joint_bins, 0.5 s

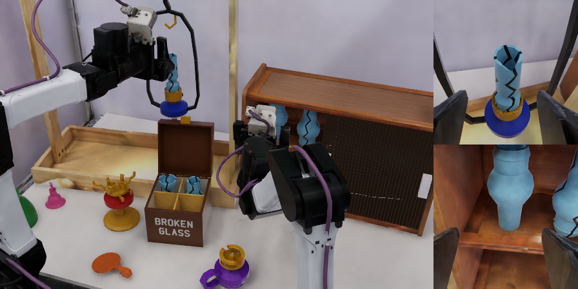R joints 34 104 49 69 31 -8, 459 -99 235, 98 6 20, 6 -100 0, 74. L joints -19 87 82 0 -11 0, 475 176 378, 99 -14 -9, -14 -99 0, 60. Camera -545 -301 884, 79 26 -55, 31 -95 0

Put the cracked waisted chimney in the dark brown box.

128 128 128 128 128 128 221 129 128 128 128 130 127 178
